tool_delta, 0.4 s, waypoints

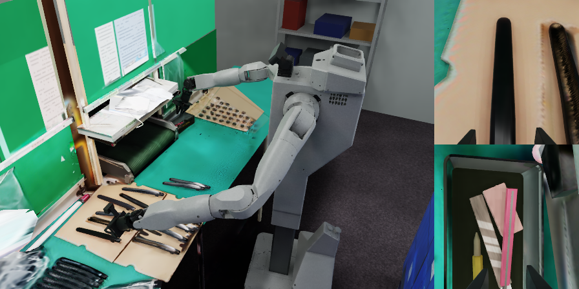R -244 1230 2155, -36 92 -17, -79 -21 57, 24. L -476 1252 1183, -77 56 31, 37 0 93, 37. Base. Camera 1338, 0 56 83, 100 0 0

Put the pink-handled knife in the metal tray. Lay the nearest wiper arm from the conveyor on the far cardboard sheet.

done
